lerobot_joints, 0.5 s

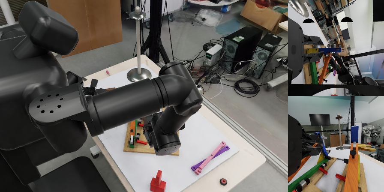R joints -100 -16 164 -106 173 -7 63, 384 40 139, 24 95 -21, -12 -18 -98, 18. L joints -5 62 -63 -106 20 -22 27, 376 111 108, 82 -53 -19, -57 -78 -26, 32. Camera -52 -630 977, 40 59 -70, 83 -56 0
{"right_j1.pos": -100.0, "right_j2.pos": -16.3, "right_j3.pos": 164.3, "right_j4.pos": -105.6, "right_j5.pos": 173.3, "right_j6.pos": -7.1, "right_j7.pos": 63.4, "right_grip.pos": 16, "left_j1.pos": -5.1, "left_j2.pos": 62.2, "left_j3.pos": -63.1, "left_j4.pos": -106.4, "left_j5.pos": 20.2, "left_j6.pos": -21.7, "left_j7.pos": 27.1, "left_grip.pos": 29}

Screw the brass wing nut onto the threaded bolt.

{"right_j1.pos": -100.0, "right_j2.pos": -16.3, "right_j3.pos": 164.3, "right_j4.pos": -105.6, "right_j5.pos": 173.3, "right_j6.pos": -7.1, "right_j7.pos": 63.4, "right_grip.pos": 0, "left_j1.pos": 2.7, "left_j2.pos": 63.9, "left_j3.pos": -63.7, "left_j4.pos": -107.6, "left_j5.pos": 22.6, "left_j6.pos": -29.5, "left_j7.pos": 38.4, "left_grip.pos": 64}
